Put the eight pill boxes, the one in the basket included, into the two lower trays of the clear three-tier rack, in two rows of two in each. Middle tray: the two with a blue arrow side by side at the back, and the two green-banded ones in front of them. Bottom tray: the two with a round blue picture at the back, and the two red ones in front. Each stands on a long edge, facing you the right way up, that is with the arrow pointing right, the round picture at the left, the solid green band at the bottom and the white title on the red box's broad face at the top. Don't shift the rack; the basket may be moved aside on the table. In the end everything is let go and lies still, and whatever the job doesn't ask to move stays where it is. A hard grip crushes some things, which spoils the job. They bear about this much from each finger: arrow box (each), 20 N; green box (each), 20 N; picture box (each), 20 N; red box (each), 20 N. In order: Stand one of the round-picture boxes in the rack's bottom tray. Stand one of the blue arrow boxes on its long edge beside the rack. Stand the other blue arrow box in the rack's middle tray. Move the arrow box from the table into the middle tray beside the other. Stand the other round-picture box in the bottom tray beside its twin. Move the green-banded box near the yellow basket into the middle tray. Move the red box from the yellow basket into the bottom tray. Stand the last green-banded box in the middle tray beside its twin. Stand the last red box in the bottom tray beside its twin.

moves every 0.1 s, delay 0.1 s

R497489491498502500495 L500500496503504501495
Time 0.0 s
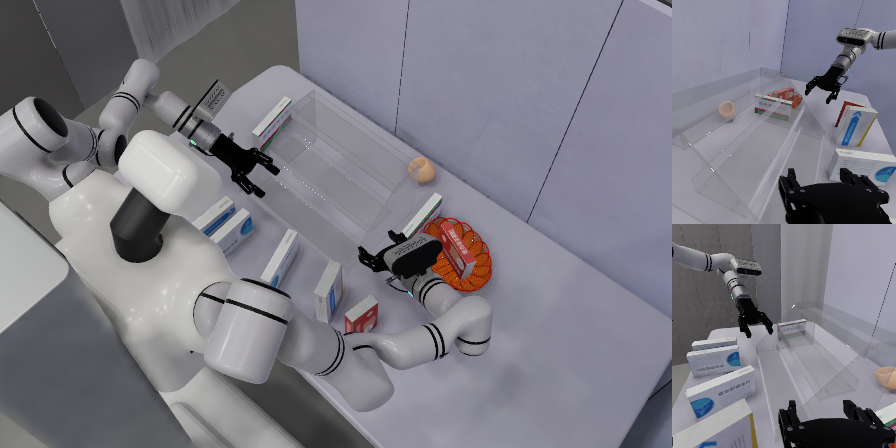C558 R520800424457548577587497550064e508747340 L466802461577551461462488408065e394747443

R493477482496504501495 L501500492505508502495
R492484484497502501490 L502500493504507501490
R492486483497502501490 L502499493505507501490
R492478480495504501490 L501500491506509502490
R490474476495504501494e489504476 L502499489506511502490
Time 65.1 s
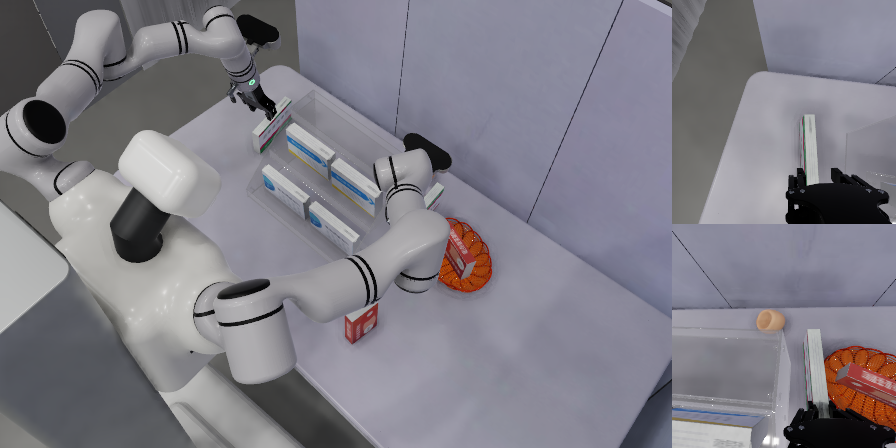C558 R539805440516594531579507438016e530708363 L459801510511596524584504446041e402713468

R495460482503495496500
R496453478503494495500
R495450477503493494500
R496450476503492494500
R494451476502489494500
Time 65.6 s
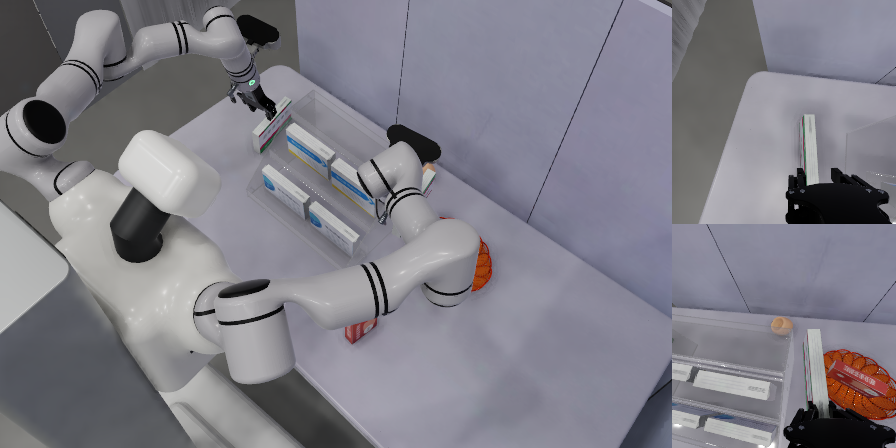C558 R534784431518591538585504448016e537695352 L459801510511596524584504446041e402713468

R494452476502487494500e506471467
R489463481502485494500e503478471
R488473484501484495500
R482484492499483496500
R478489499500483496500
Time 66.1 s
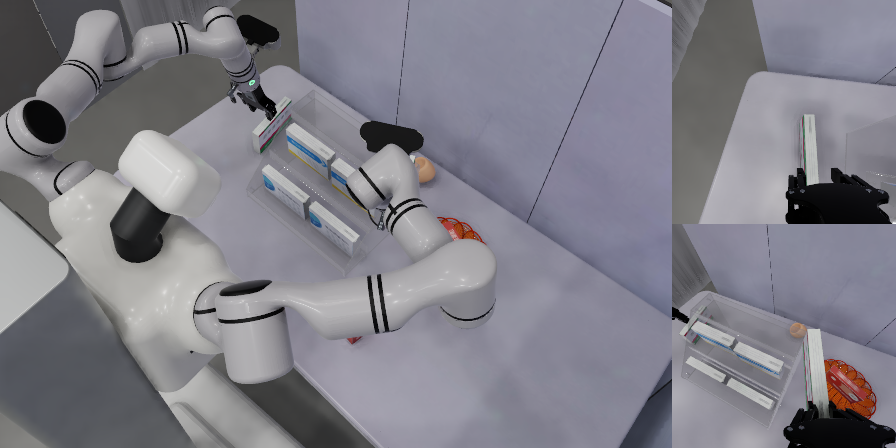C558 R528765422516588545596496473016e539683339 L459801510511596524584504446041e402713468

R471497505499482497500
R470501510499482498500
R468507514499481498500
R467511515499481498500
R468514517499481499500
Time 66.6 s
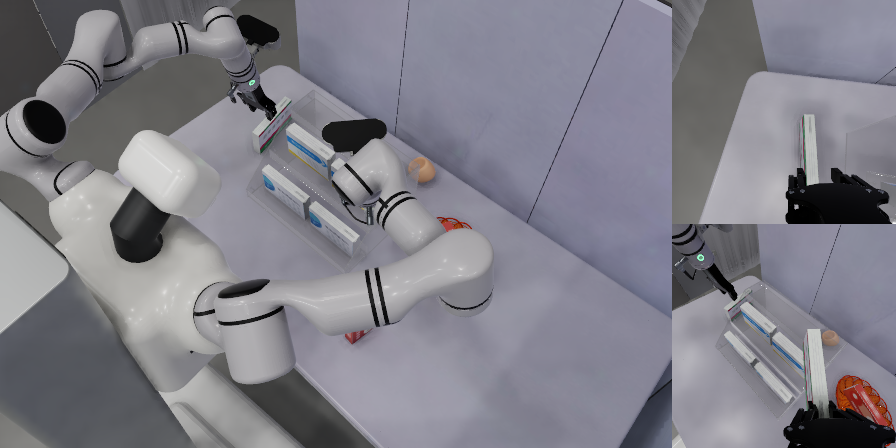C558 R514765425506588547599490506016e538682343 L459801510511596524584504446041e402713468

R470515518498481499500
R475518518498482499500
R477519518498482498500
R486520516498482498500
R492519515498482498500
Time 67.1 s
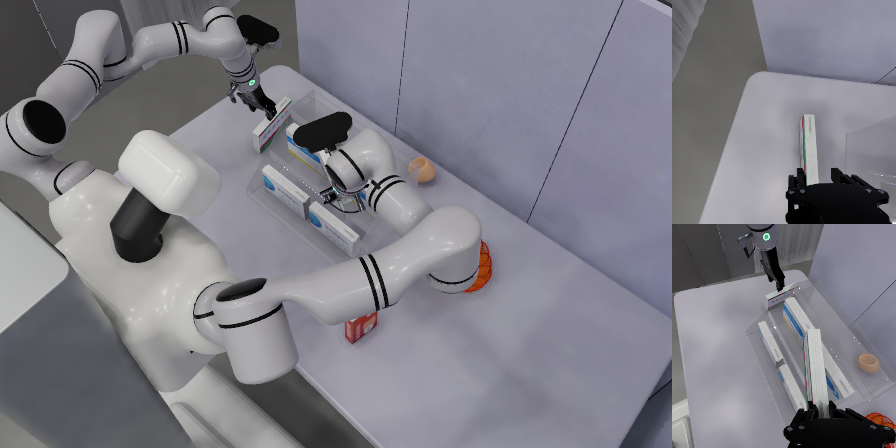C558 R503773434494590544591486539016e536688354 L459801510511596524584504446041e402713468

R504519513497484498500
R507518510498485498500
R506513506499491499500
R505512503498494500500
R507511502498495499500
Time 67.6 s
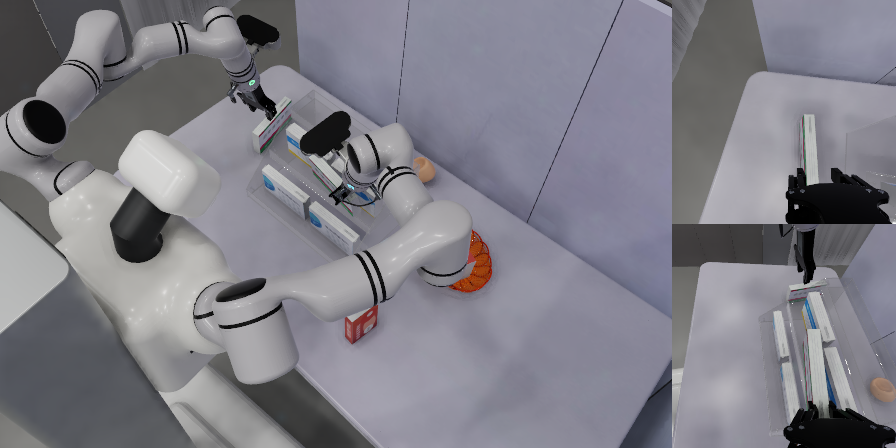C558 R506780440488591539577484562016e535694359 L459801510511596524584504446041e402713468

R506510501499496499500
R503509501499496500500
R504508500499497500500
R503507500
R502506500499498500500
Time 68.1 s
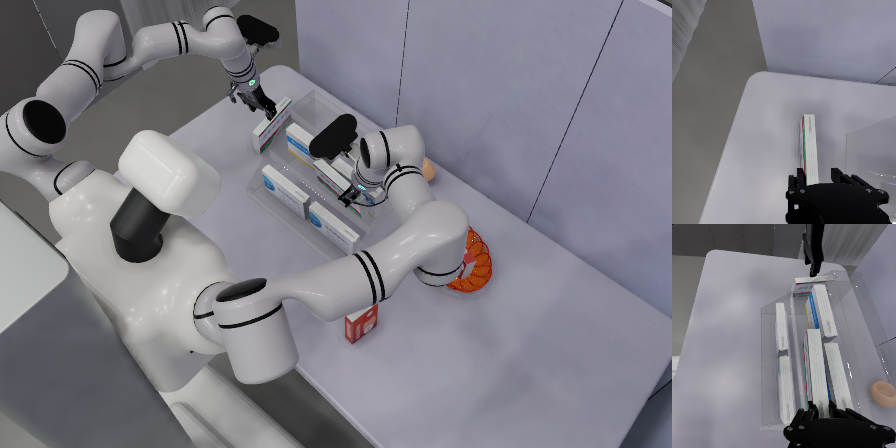C558 R509784441487592537572483567016e534696360 L459801510511596524584504446041e402713468

R502506501
R502505501499498500500
R501504500
hold
hold
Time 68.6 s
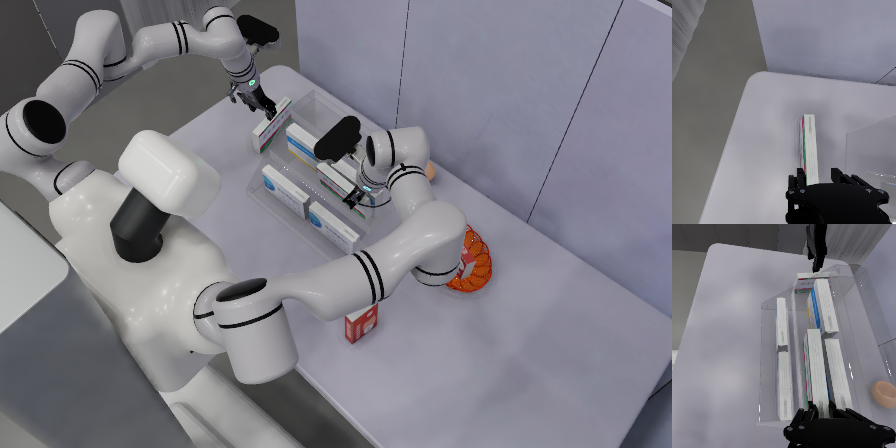C558 R511786441486592536570483570016e533698361 L459801510511596524584504446041e402713468

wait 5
R502509501500498500500
R504519502
R504522502500499500500
R502521501
R501513501
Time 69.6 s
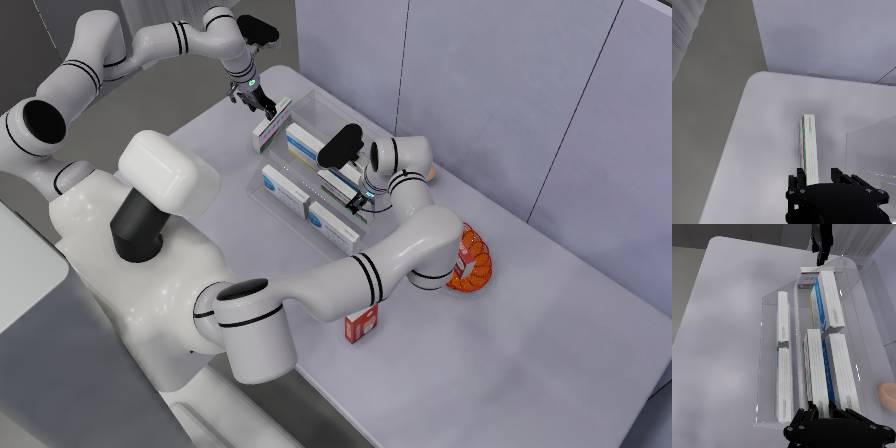C558 R512793442485592535568483571016e532702362 L459802510511596524584504446041e402713468

R500507500
R501502500500500500514
R501501499500500500506
hold
hold
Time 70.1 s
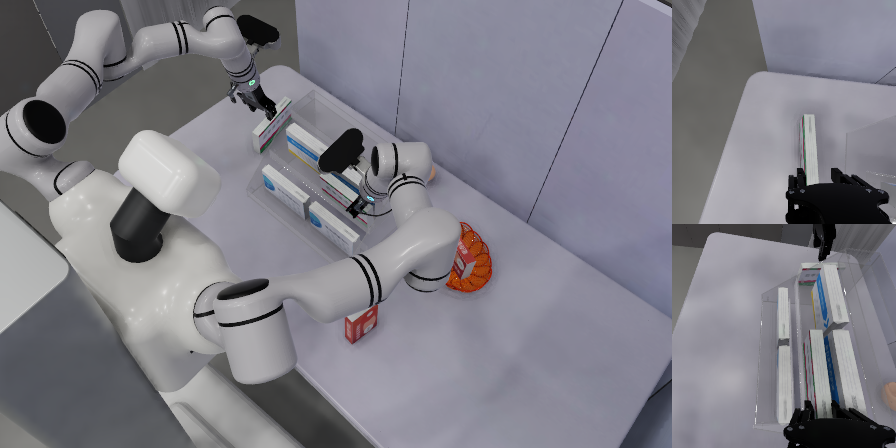C558 R512795442485592535568483572024e532704362 L459802510511596524584504446041e402713468

hold
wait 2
R500496500
R500493500
R501484501
R501477502
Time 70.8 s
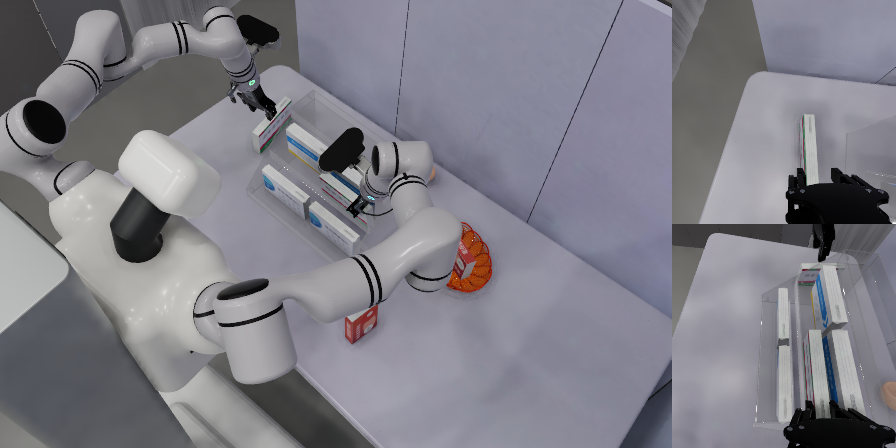C558 R512793442485592535568484572022e532703362 L459802510511596524584504446041e402713468

R501471503
R501469502
R501480502
R501493502
R499499500
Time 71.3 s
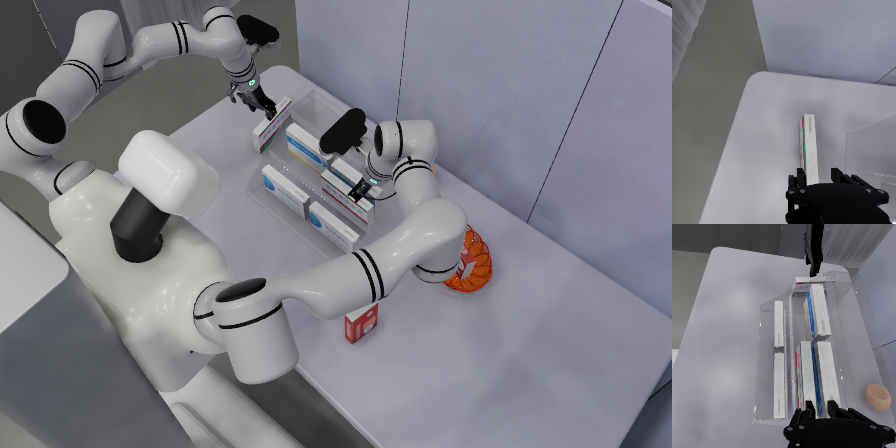C558 R513782443485592536568483571022e533696361 L459802510511596524584504446041e402713468

hold
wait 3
R511495495498503497537
R523490491497506495537
R534494488496508493525
R537500487496509493507
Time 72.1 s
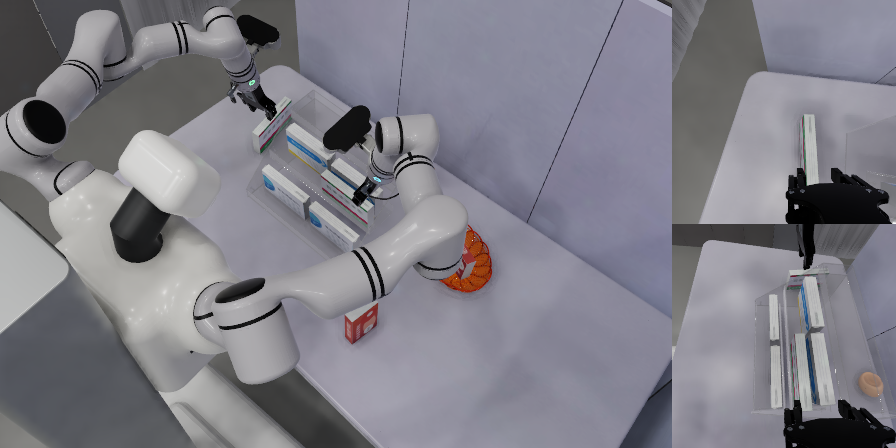C558 R518780441491594533571483568054e533694361 L459802510511596524584504445041e402713468

R532503488496508494500
R531508489497507494500
R531513489496507494500
R530515489496507495500
R528517489496507496500e499512501
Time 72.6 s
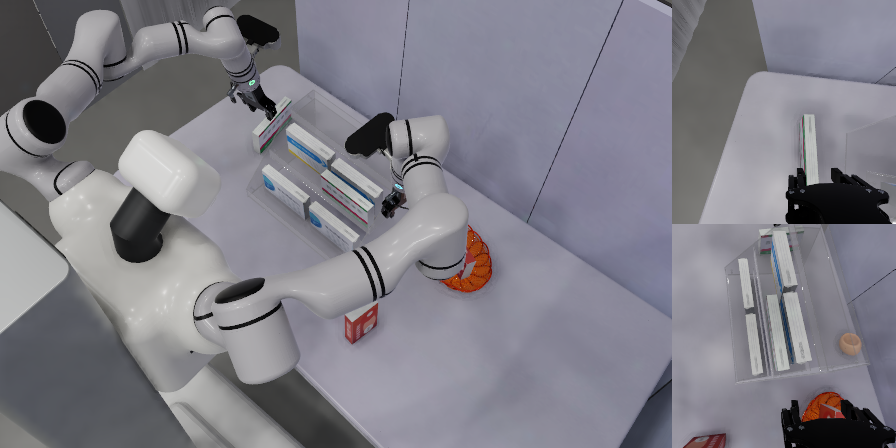C558 R535784435505596527578479559058e534693360 L459802510511596524584504445041e402713468

R529519488496508496500
R527519488496507496500
R526519488497507496500
R526520489497507496500
R525518489497506496500
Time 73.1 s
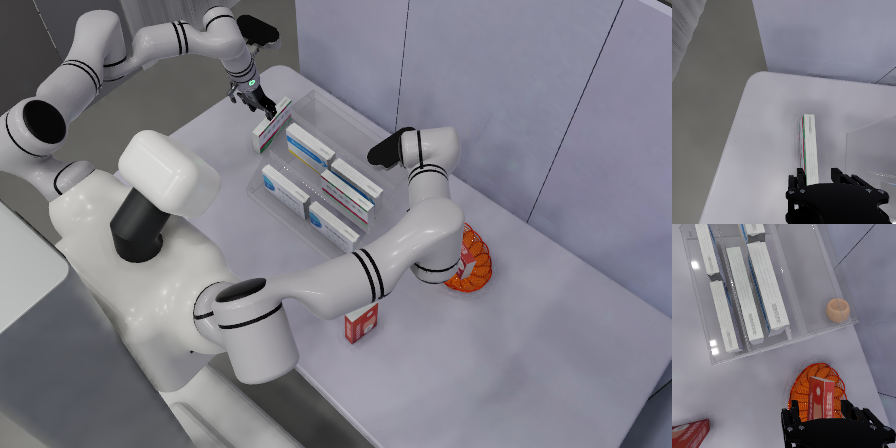C558 R549792430515597520584476550058e533697362 L459802510511596524584504445041e402713468

R514512494498503498500
R511510495498503498500
R512510495498503498500
R511509496498502498500
R509507498499502498500
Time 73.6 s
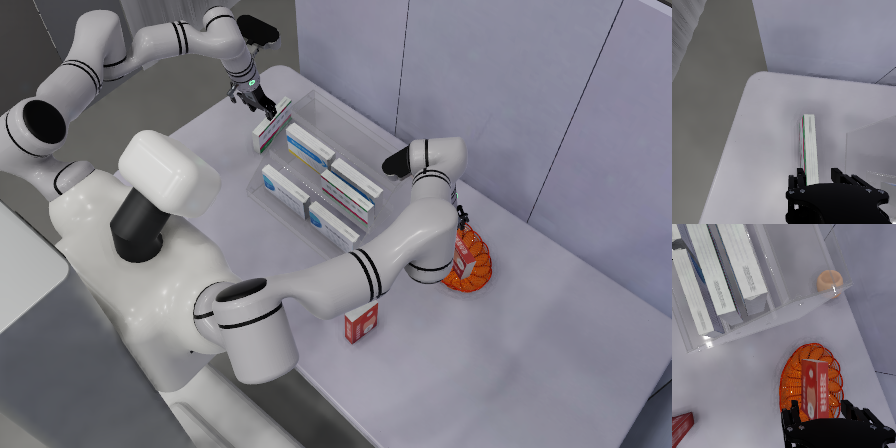C558 R557798426521597515586475544058e531701364 L459802510511596524584504445041e402713468

R507505498
R506504498500501499500
R506504498
R506505497499502499500
R505505497
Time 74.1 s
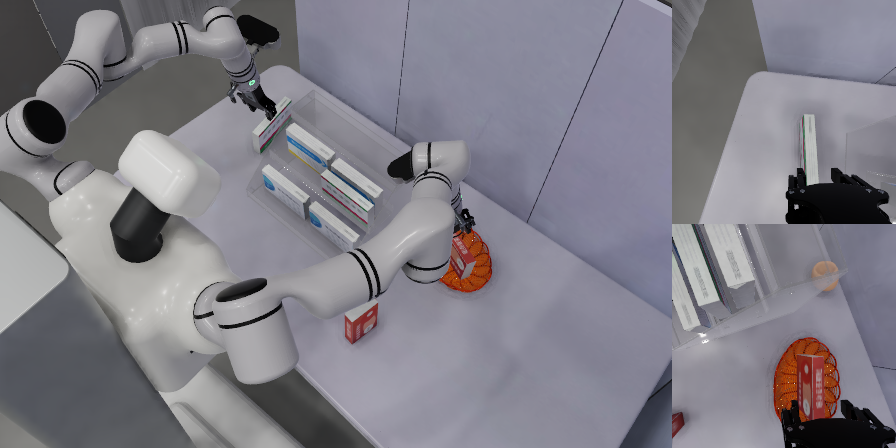C558 R560800425523596514586473543058e531702365 L459802510511596524584504445041e402713468

R504505498
R503503499
R502502499
hold
hold
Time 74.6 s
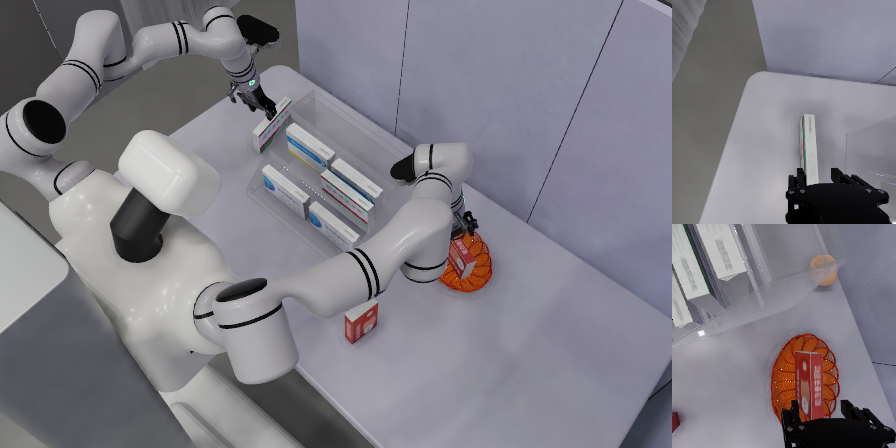C558 R561801425524596513587473542058e530703365 L459802510511596524584504445041e402713468

hold
R502511500
R503520501
R502526500
R502526501
R502522501
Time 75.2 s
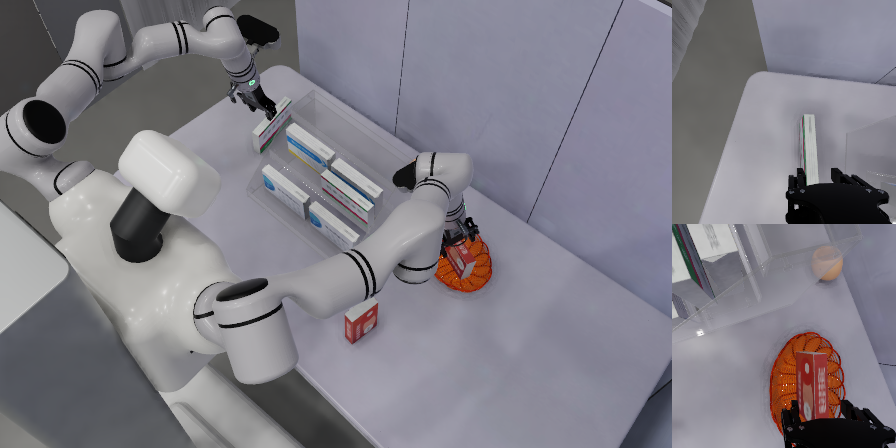C558 R563808425524596513587473542058e528708367 L459802510511596524584504445041e402713468

R500518502
R497510501500501500495
R494503500500501500495
R495499499500499500490
R499498497500500499490
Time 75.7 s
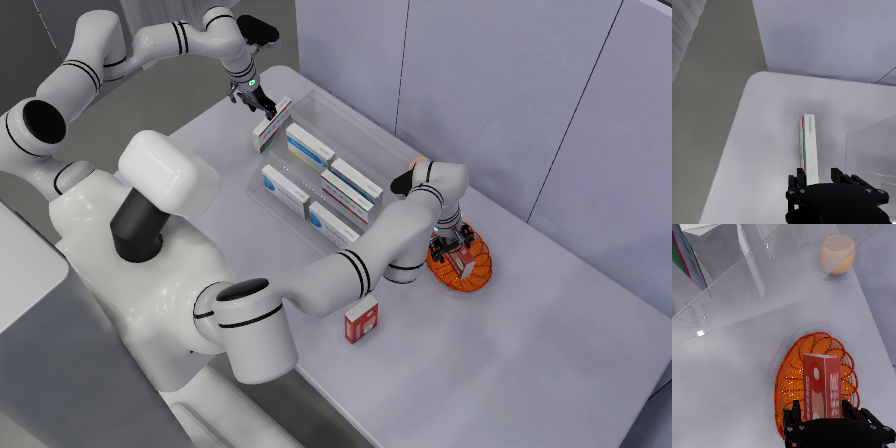C558 R562814426524596513587473542053e524712370 L459802510511596524584504445041e402713468

R500499496499500499490
R500500497499500500490
R501500498500500500490
R500499499500500500490
R501499499500500500490
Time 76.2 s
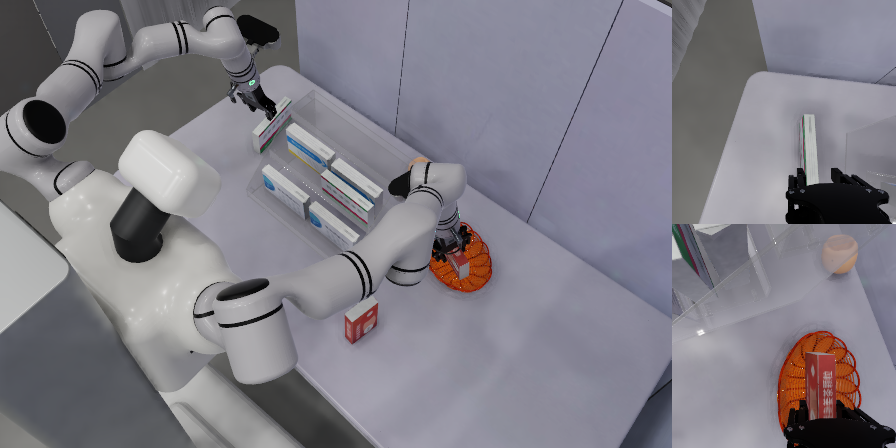C558 R561814425524596513587473542036e526712368 L459802510511596524584504445041e402713468

R502499499500500499490
R501500499500500500490
R501500500500500500490
R500500500500501500490
R498500501500500500490
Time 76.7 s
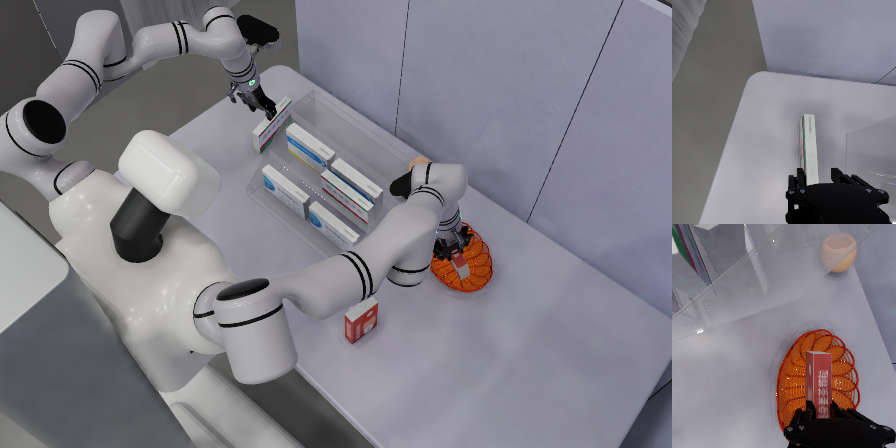C558 R562814424524596512587473541021e526711368 L459802510511596524584504445041e402713468

R499500501500499500490
R500500500500500500495
R500500500500500500495
R500495500500500500495
R500489500500500500505
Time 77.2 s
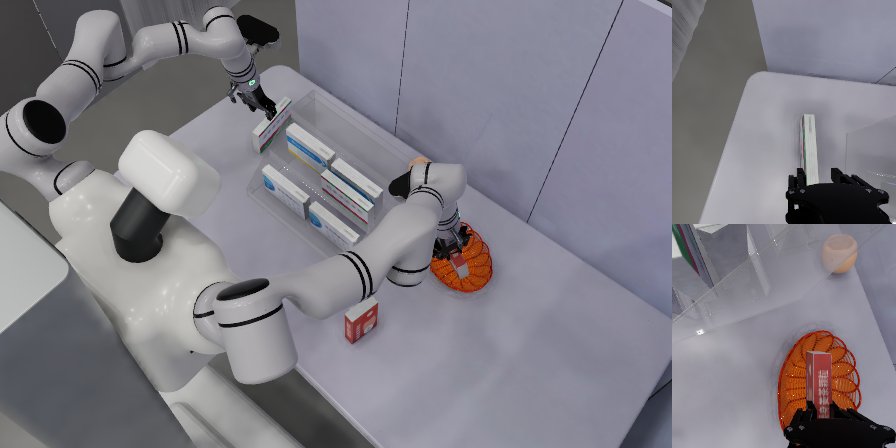C558 R561814424524596512587473542020e526711368 L459802510511596524584504445041e402713468

R502479500
R503471501
R503480501
R502492501
hold
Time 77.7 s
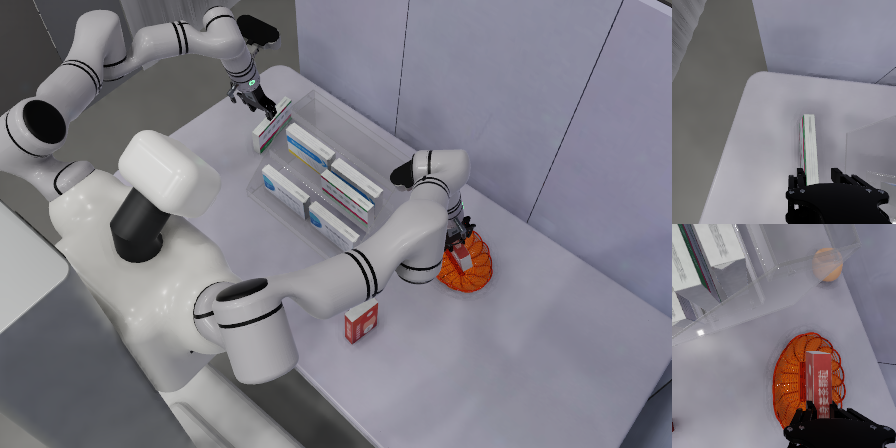C558 R561805425524596512587473542020e529706366 L459802510511596524584504445041e402713468

hold
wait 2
R494497499501505500500
R487494498502511501500
R482492497502514501500
R481489497503516501500
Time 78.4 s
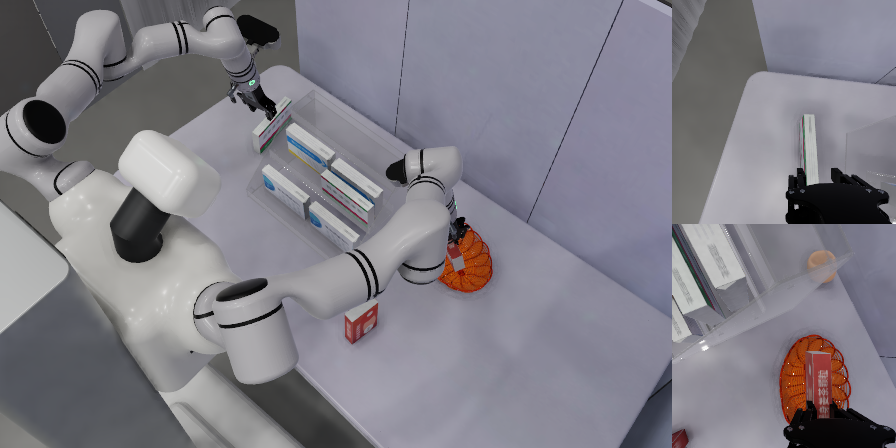C558 R557804424524596512592473530020e530704366 L459802510511596524584504445041e402713468

R478489498503516501500
R479489497503517501500
R478490498503517501500
R479490498503517501500
R478489499503517502500
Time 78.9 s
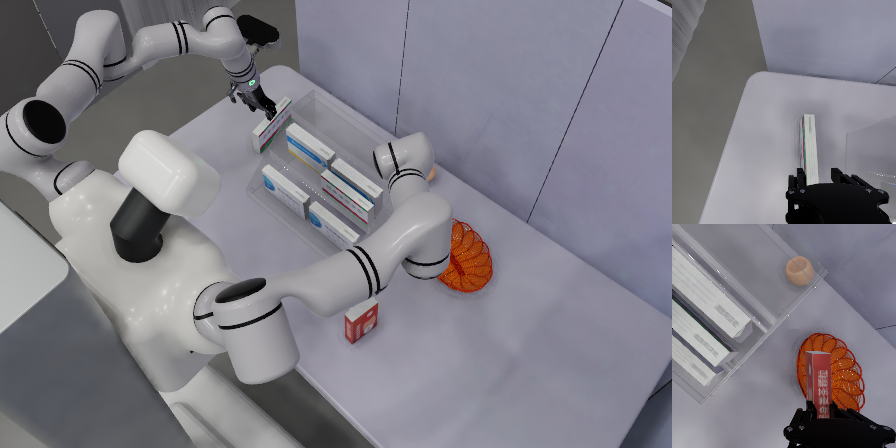C558 R546799422525596509597475497020e530701366 L459802510511596524584504445041e402713468

R478489499503517502500
R477490499503517501500e498502503
R477490499503517501500e497503504
R475492498503517502500
R476492498503517502500
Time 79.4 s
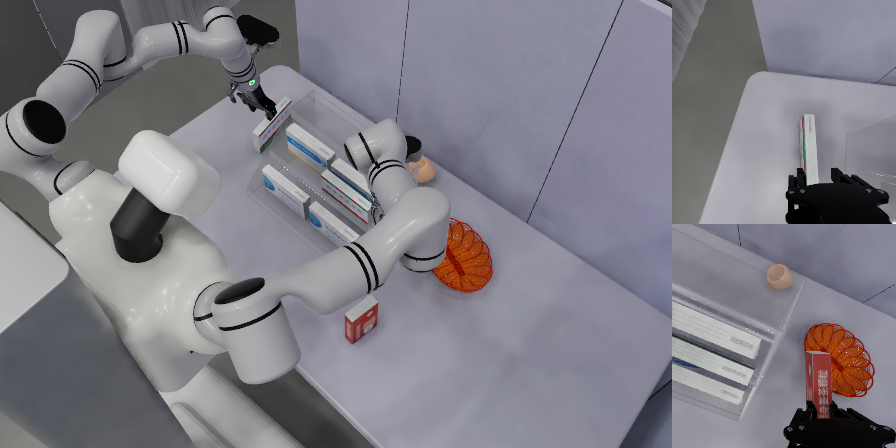C558 R534794421525597506590479463020e529700368 L459802510511596524584504445041e402713468

R476492500504517502500
R476493499503517502500
R476493499503517502500
R475493500503517502500
R475494499503516502500
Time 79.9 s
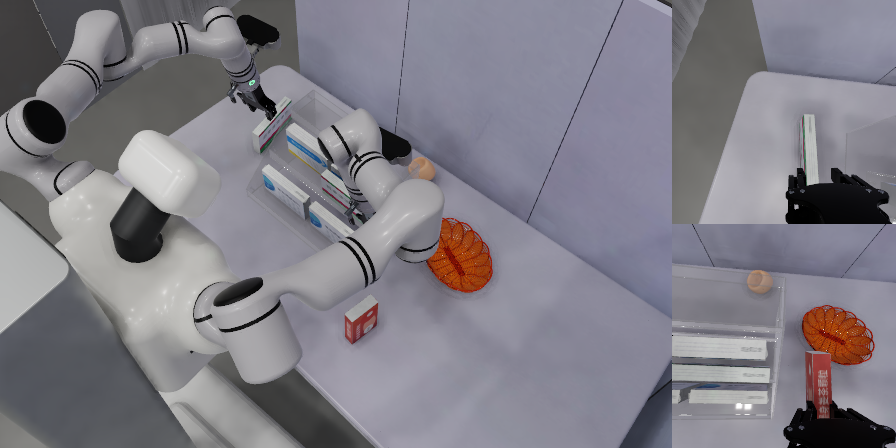C558 R523790420523597504573486433020e527699371 L459802510511596524584504445041e402713468

R475495499503517502500
R475496500503517502500
R475496501503517502500
R475497501503516502500
R476498501503516502500e491510507
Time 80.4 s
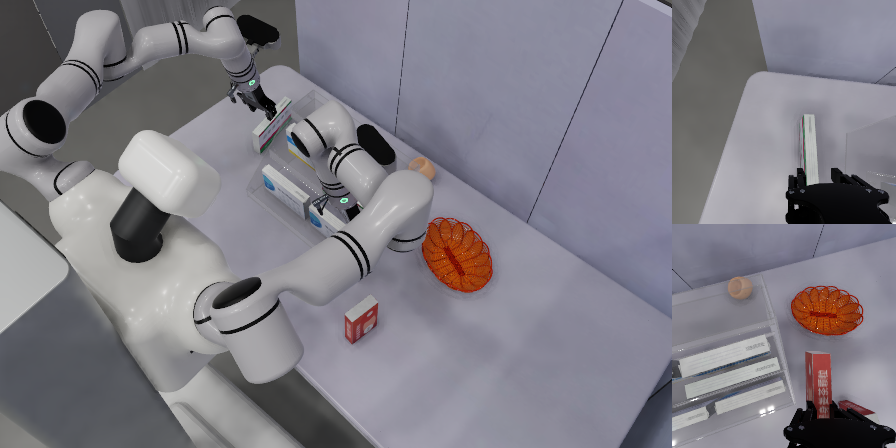C558 R511788420521598503547492412020e523700375 L459802510511596524584504445041e402713468

R476499501503517503500e491511507
R476500501503517503500
R478501502503517502500
R477502504504517502500
R478503505504517503500
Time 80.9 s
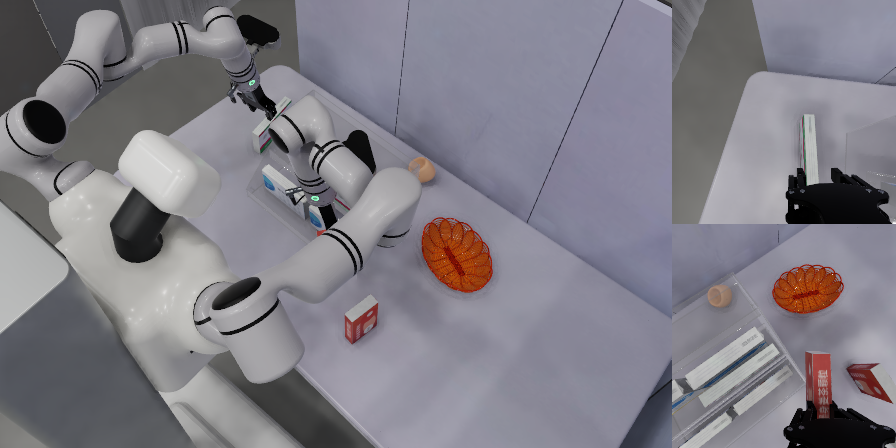C558 R500788421518598502515499401020e519704379 L459802510511596524584504445041e402713468

R479504505503517503500
R481506507503517502500
R482507508504517502500
R484508510504517503500
R486510513504517503500
